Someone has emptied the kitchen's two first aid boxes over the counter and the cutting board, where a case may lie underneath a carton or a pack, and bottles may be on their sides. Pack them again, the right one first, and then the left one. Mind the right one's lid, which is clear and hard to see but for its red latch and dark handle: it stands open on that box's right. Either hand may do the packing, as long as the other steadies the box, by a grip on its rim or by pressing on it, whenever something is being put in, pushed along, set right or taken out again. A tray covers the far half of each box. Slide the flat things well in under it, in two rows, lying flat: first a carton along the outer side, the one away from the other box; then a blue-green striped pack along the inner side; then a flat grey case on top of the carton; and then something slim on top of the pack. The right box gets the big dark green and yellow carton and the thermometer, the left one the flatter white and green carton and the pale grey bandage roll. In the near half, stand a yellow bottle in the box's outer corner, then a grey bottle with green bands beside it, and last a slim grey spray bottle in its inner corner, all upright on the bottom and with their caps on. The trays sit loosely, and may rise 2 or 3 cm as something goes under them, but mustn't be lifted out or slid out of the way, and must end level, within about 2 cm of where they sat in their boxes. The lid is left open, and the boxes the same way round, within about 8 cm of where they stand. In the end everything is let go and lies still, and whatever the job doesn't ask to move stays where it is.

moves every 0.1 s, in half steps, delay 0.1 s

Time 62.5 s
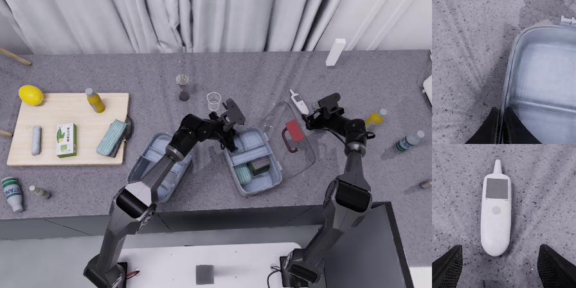C567 R594745390469570564588496547062 L524732361552580530550500413004

R480452505511504515500 L500504498
R480452505511502515500 L500504498
R482454505511502513500 L500504498
R484460503509502510500 L500504498
R488472501506500506500 L500504498
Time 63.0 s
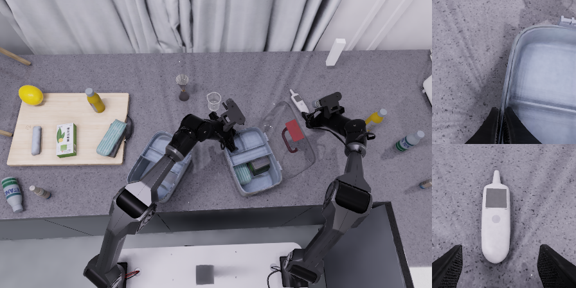C567 R593742391468566567589498545062 L524732361552580530550500413004

R492486500 L500504498
R496498500 L500504498
L500504498
L500504498
L500504498
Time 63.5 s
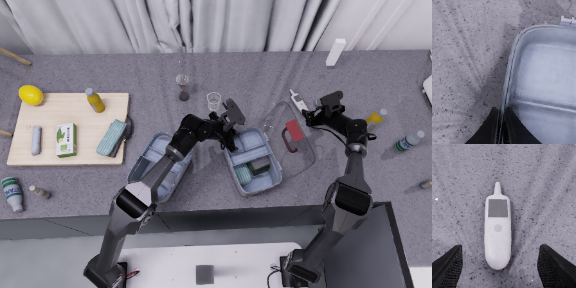C567 R592739392467565569590498544062 L524732361552580530550500413004

L500504498
L500504498
R493524514 L500504498
R487548525 L500504498
R482564533 L500504498
R484574535 L500504498
R493554526 L500504498
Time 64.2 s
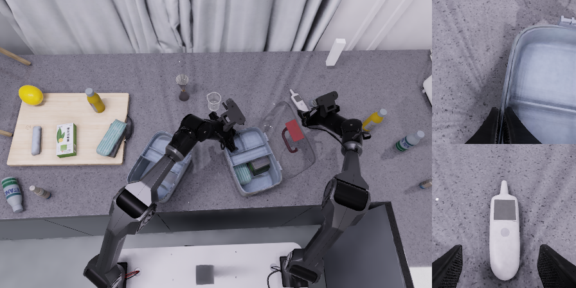C567 R589747395465564568589500546062 L524732361552580530550500413004

R499530514 L500504498
R502512508 L500504498
R502506504 L500504498
R502506504 L500504498
R500506504 L500504498
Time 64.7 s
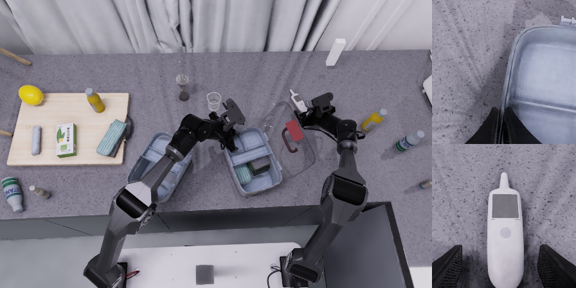C567 R589750396466564568589500545062 L524732361552580530550500413004

R500506502 L500504498
R500504502 L500504498
L500504498
L500504498
L500504498
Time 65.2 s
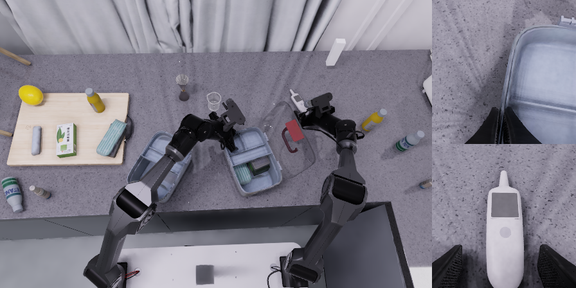C567 R589750396466565568589499545062 L524732361552580530550500413004

L500504498
L500504498
R500500500500500500460 L500504498
R500500500500500500460 L500504498
R500500500500500500460 L500504498
R500500500500500500470 L500504498
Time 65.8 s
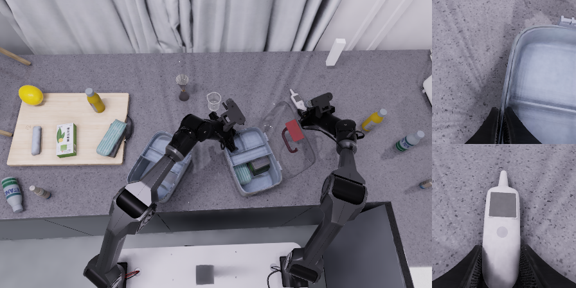C567 R589750397466565568589499545031 L524732361552580530550500413004

R500500500500500500470 L500504498
R500500500500500500470 L500504498
R498472500500500504490 L500504498
R494444500502500506490 L500504498
R482400495505504518490 L500504498
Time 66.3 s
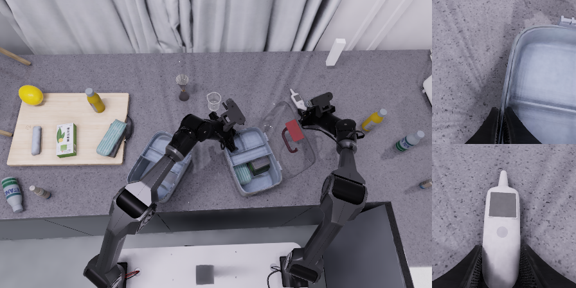C567 R589749397466564569589499545031 L524732361552580530550500413004

R470362491509504528490 L500504498
R459332486510506535490 L500504498
R455324482510506535490 L500504498
R447328475510506533490 L500504498
R441334471509506530490 L500504498
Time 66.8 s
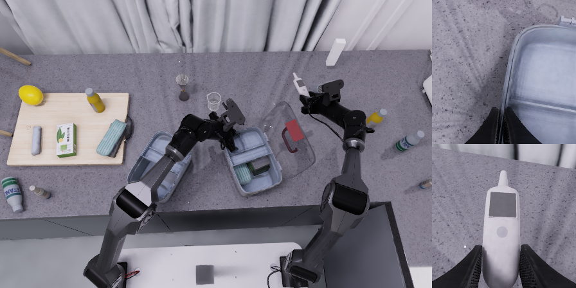C567 R583724396459554573590513541031 L524732361552580530550500413004

R428344462511504515490 L500504498
R422352456514500501490 L500504498
R411372442517494475490 L500504498
R405390431520490455490 L500504498
R410426423517488439490 L500504498
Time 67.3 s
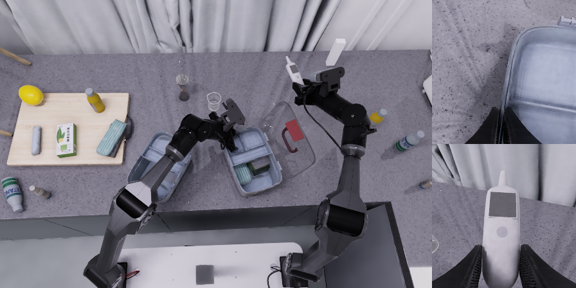C567 R567695387456549576589510545031 L524732361552580530550500413004

R422456424513490433490 L500504498
R442494425505494434490 L500504498
R456522426499498438490 L500504498
R470548420489504445490 L500504498
R476562415482510451490 L500504498
